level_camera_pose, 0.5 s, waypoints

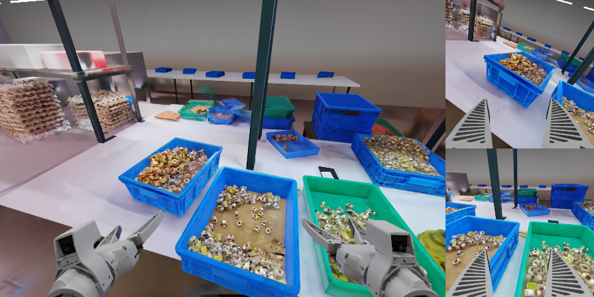R 291 431 329, 1 38 92, 100 1 -1, 119. L -233 430 332, 0 38 92, 94 -32 13, 119. Base. Camera 594, 0 50 87, 100 0 0
R573608332501538592600501499119 L442607333500538592594468513119 B500500500

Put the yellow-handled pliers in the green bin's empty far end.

B526500509
